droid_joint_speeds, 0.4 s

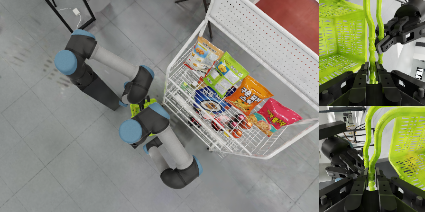R joints -278 29 100 -143 -93 -84, 132 -176 392, 8 97 -24, -13 -23 -96, 12. L joints -245 31 82 -236 -138 -46, 117 -122 396, -52 -65 -56, -29 -48 83, 12. Camera 80 -375 2031, 12 12 -99, 72 -69 0

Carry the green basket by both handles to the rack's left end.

[-0.13, 0.15, -0.08, -0.07, -0.12, -0.03, 1.00, 0.03, 0.11, -0.08, 0.00, -0.01, 0.04, 1.00]
